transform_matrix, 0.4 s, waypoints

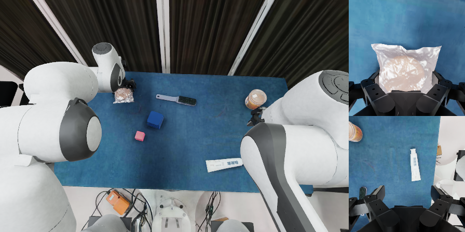R 335 -240 322, 1 0 -100, -100 -3 -1, 85. L 644 279 13, 0 0 -100, 17 -98 0, 85. Camera 181 7 883, 36 0 -93, 4 -100 2
right matrix: 0.030 -0.999 0.012 0.335 -1.000 -0.030 -0.002 -0.240 0.002 -0.012 -1.000 0.322; gripper: 0.085
left matrix: 0.985 0.174 0.000 0.644 0.174 -0.985 0.000 0.279 0.000 0.000 -1.000 0.013; gripper: 0.085

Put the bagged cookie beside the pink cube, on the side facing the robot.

left matrix: 0.985 0.174 0.000 0.642 0.174 -0.985 0.000 0.279 0.000 0.000 -1.000 0.015; gripper: 0.080
